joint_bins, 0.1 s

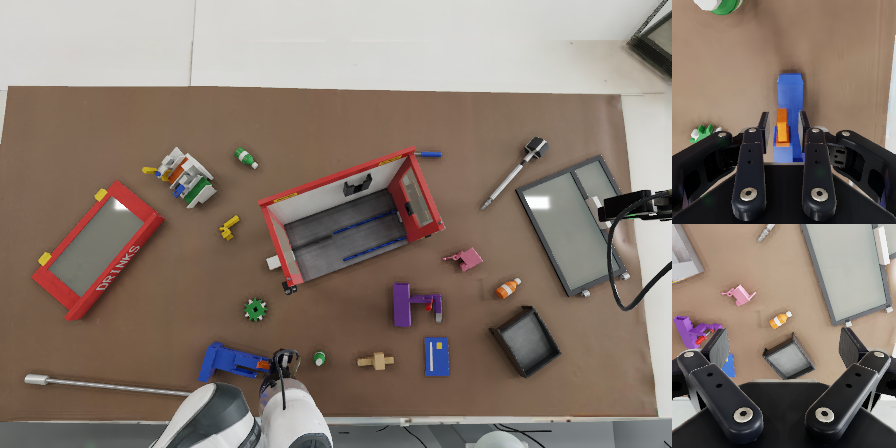R joints 5 -3 -8 -92 0 90 -2, 541 -421 365, 1 1 -100, 0 -100 -1, 88. L joints -37 -17 -21 -152 12 126 45, 254 144 57, 10 29 -95, -96 29 -1, 30. Camera 451 20 890, 14 -2 -99, 0 -100 2

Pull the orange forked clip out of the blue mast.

128 128 128 128 128 128 128 255 128 129 128 127 129 130 128 86
